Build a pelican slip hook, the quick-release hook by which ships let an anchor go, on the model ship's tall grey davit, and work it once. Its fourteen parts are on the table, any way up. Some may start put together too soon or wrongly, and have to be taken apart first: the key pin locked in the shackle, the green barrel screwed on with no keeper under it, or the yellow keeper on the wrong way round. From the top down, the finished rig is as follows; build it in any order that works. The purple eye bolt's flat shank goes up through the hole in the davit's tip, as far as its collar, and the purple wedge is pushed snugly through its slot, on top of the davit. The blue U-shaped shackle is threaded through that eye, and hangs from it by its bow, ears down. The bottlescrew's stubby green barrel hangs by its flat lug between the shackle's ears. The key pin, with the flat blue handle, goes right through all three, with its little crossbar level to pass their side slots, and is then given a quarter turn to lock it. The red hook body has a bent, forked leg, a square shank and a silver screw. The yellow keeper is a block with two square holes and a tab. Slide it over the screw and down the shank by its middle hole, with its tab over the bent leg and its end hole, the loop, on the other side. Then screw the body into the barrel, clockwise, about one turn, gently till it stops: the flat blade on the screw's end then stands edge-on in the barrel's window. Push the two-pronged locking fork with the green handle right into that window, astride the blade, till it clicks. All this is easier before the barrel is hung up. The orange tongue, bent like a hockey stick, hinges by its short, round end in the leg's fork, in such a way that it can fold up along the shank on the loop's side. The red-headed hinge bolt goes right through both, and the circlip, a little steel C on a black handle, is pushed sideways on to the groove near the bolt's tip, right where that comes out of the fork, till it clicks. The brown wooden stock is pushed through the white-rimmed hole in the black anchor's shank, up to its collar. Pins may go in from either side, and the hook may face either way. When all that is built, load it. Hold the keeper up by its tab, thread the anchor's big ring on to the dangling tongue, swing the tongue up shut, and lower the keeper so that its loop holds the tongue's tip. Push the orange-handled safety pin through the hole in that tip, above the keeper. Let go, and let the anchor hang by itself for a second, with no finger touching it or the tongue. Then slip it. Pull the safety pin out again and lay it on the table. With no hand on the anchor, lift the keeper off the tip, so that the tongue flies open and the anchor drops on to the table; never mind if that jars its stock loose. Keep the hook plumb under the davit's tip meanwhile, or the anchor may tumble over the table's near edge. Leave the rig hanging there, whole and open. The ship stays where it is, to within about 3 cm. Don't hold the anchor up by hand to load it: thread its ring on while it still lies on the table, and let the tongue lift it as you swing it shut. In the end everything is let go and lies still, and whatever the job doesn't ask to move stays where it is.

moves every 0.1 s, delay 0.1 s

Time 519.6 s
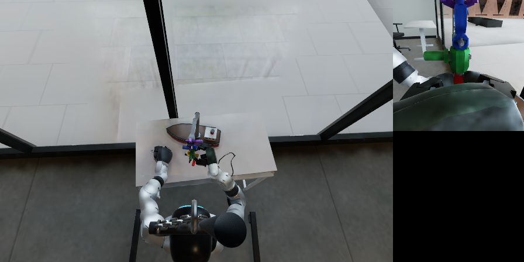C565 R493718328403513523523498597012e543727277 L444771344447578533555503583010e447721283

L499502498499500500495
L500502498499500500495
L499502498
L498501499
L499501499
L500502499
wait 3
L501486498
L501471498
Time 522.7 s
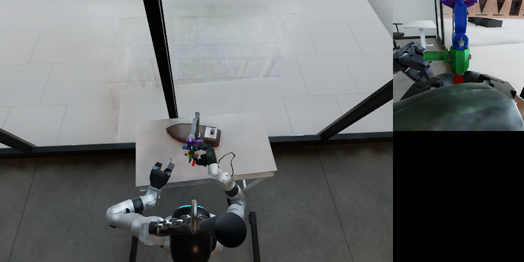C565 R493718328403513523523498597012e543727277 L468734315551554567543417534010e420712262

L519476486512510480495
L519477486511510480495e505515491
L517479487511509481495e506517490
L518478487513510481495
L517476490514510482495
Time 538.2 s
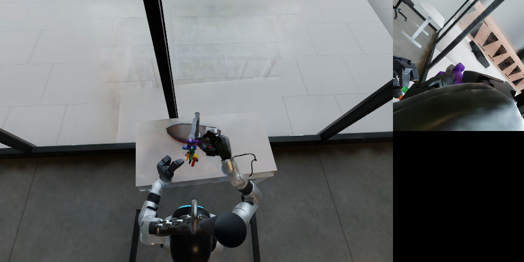C565 R501680327401507513504428569011e557714279 L481722319583491555497401488021e443735260

R494501502500496500493
R495501500500502500493
R496500498500508500493
R497500499500504500493
R498500501500498500493
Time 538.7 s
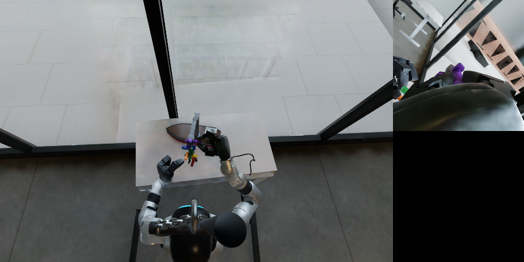C565 R500680326402507516506427568011e556714280 L481722319583491555497401488021e443735260

R498500501500496500493
hold
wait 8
R500501499
hold
R501501498500499499522
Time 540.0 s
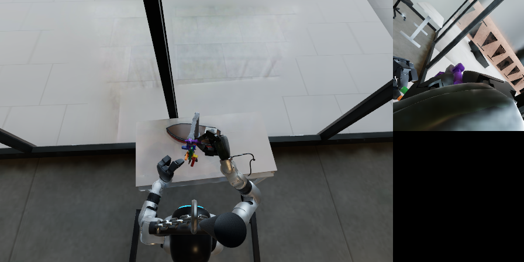C565 R500680327401507514504427568011e556714280 L481722319583491555497401488021e443735260

R502501498500500499522
R502501499499500499517
R502501500499500500510
R502502501498500500507
R501502501499500500506
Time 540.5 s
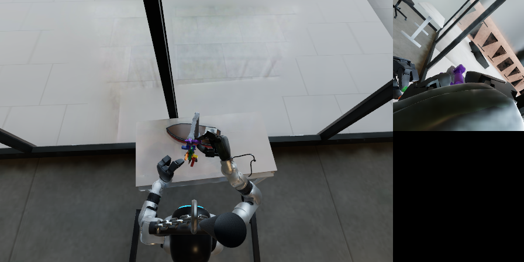C565 R500680326401507513504427568020e557714279 L481722319583491555497401488021e443735260

R500502501499500500505
R500502501499500500505
R500502501499500500505
R500502501499500500505
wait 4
R514499498
R528498496
R536504494496502502500
R533513492491503504500
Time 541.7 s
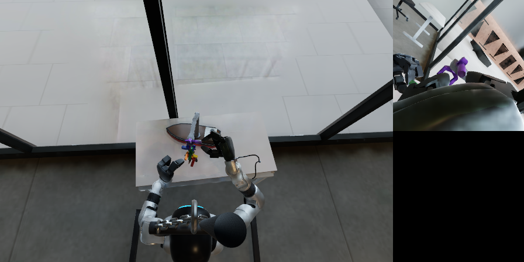C565 R508682326401508514505430571022e560716274 L481722319583491555497401488021e443735260

R523511492492502504500
R514515492490502504500
R510523494486504504500
R507533494481505505500
R504535494481506506500
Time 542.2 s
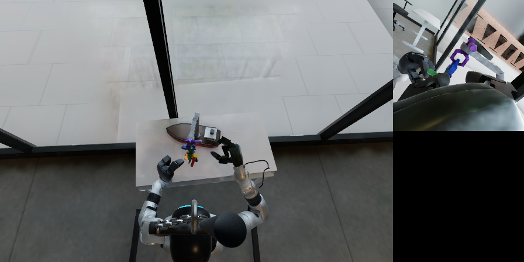C565 R515694323402505518513448585022e563719264 L481722319583491555497401488021e443735260

R501536495481506506500
R499537496481506505500
R495538496480505505500
R493540496479504505500
R489538497480504505500
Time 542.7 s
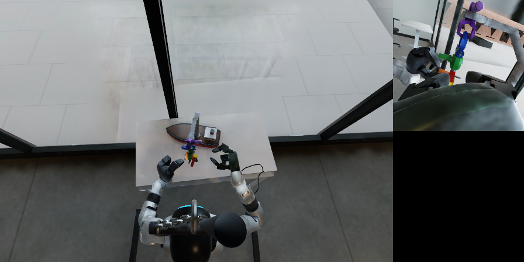C565 R515710322404502526525478594022e560725259 L481722319583491555497401488021e443735260

R488534498482504504500
R489529499485503503500
R486519500490501501500
R485511502495501500500
R485507502497500500500
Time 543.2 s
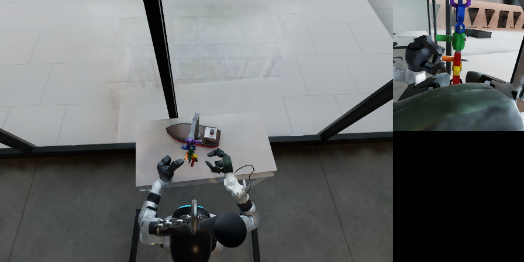C565 R510721322405502530530497595022e555729260 L481722319583491555497401488021e443735260

R488507501
R489505501498500500500
R490504501
R491504501498500499500
R491504501
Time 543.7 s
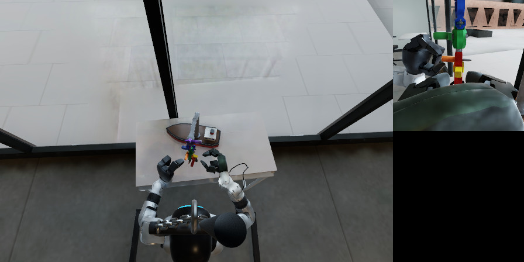C565 R505723323405502530530501595022e552731262 L481722319583491555497401488021e443735260

R492503501
R494502500
R498501500
hold
hold
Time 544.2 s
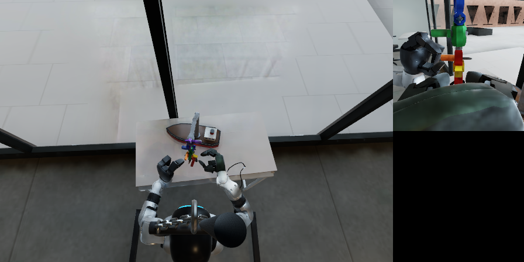C565 R504724323405503530530502595022e551731264 L481722319583491555497401488021e443735260

R498499499
R498499499
hold
hold
hold
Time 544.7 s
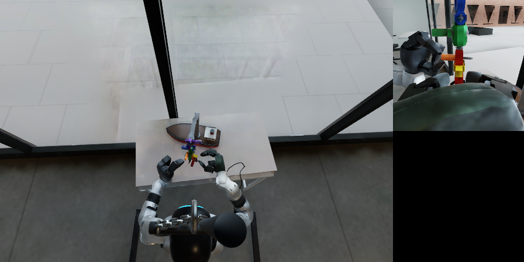C565 R503724323405504530530502595022e551731264 L481722319583491555497401488021e443735260

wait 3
R495500501500501501500 L503499503498504500500
R491500502 L505498505497506501500
R491500502 L505499505497507501500
R493502502499501499500 L504499504497506500500
R493503502498502499500 L504499505497505500500
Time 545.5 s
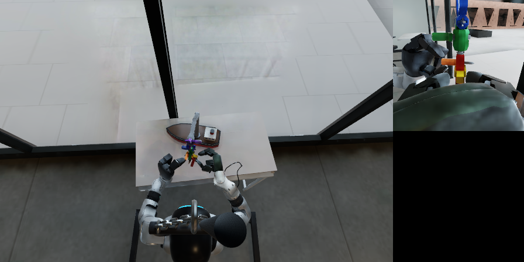C565 R500723324405502531531501595022e548732265 L482722321587493549498400491021e443734263

R492503502 L504498505497505500500
R493503502 L503498505497505500500
R495504502 L504498504498504500500
R495503502 L504499504e507502503
R497503501499501500494 L503499502500500500496e508503501
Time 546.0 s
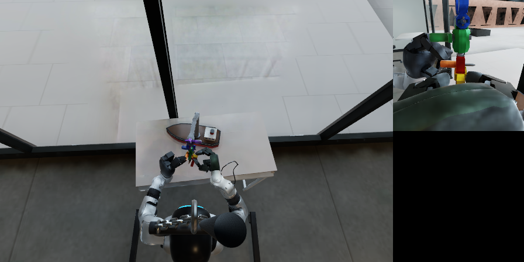C565 R497723324405503532532502595022e545733267 L484722322590495544497400496021e444733265

R498502501500500500494 L500498502
R500502501500500500488 L499499501501499501488
R500503500499500500490 L500498500501500500490
R500502500499500500482 L500498500501500499482
R500502500499500500487 L500498500501500499486
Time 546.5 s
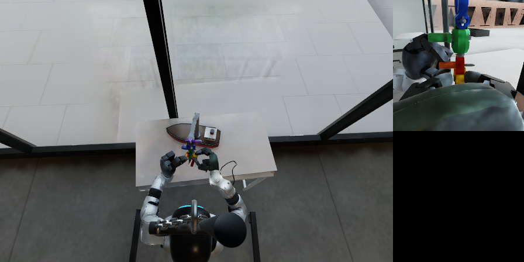C565 R497723325405503532533501595013e545733267 L485722323589495545497400495013e445734265

R500502499499500500494 L500498500501501500494
R500502499499500500494 L500499500501500500494
R500502499499500500494 L500499500500500500494
hold
hold
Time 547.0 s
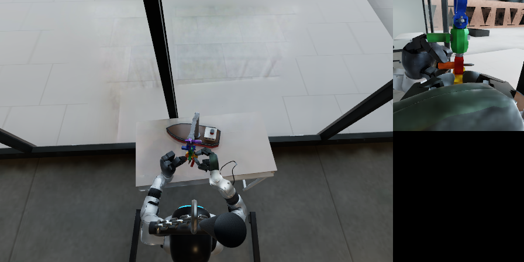C565 R497723325405503533533501595010e545733267 L485722323589495544498400495010e445734265

hold
hold
L498499495
L496499489
L496499490
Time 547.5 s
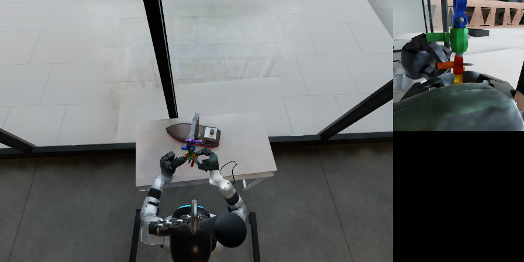C565 R497723325406503533533502594010e545733267 L484722321589495545497400495010e445734264

L497498491
L497498491
L496498490
L497499493
L497499494
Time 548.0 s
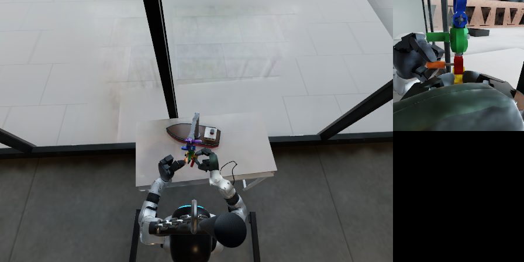C565 R497723325406503533533502594010e545733267 L483721317589496545498400495010e443735259

L497499493
L496499492
L497498492
L498499494
L499501497
